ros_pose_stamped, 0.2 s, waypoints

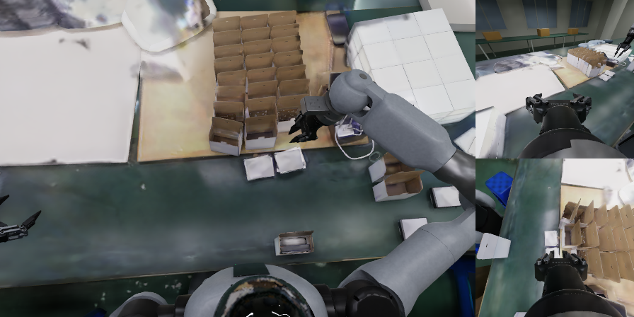R 462 -170 187, 2 34 -94, 100 4 3, 25. L 306 584 257, 73 -40 -56, -48 -88 0, 102. Camera 96 24 1178, 30 -2 -95, -8 -100 0
right_pose: {position: {x: 0.4620, y: -0.1695, z: 0.1873}, orientation: {x: -0.679, y: -0.713, z: -0.132, w: 0.115}}
right_gripper: {position: 0.0249}
left_pose: {position: {x: 0.3060, y: 0.5840, z: 0.2574}, orientation: {x: 0.855, y: -0.221, z: 0.455, w: 0.115}}
left_gripper: {position: 0.1018}

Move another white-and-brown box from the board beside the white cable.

right_pose: {position: {x: 0.4906, y: -0.1349, z: 0.1876}, orientation: {x: -0.678, y: -0.715, z: -0.121, w: 0.122}}
right_gripper: {position: 0.0259}
